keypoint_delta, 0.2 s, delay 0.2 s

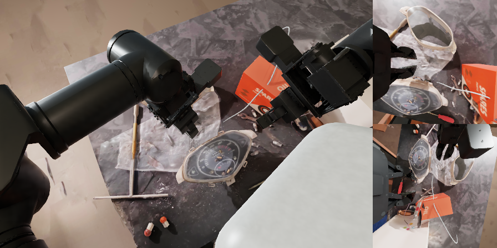R 201 609 224, -8 99 11, 80 0 60, 34. L 2 719 228, 15 99 4, 70 -8 -71, 20. Camera 772, 0 95 32, 100 0 0

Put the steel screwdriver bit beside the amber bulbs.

R500500500496500498503500503 L513507508511496503518499496
